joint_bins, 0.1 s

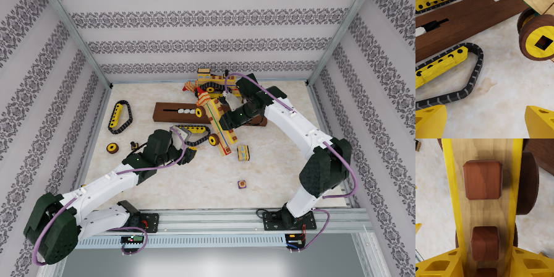R joints 25 99 91 -58 -25 -1, 331 -63 193, 14 54 -83, 58 -73 -38, 31. L joints -34 65 34 -5 4 0, 271 92 139, 61 -54 -59, -64 -77 3, 64. Camera -102 2 848, 49 1 -87, -1 -100 -1

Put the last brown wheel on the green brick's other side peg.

128 128 128 128 128 128 0 135 128 132 117 128 128 175
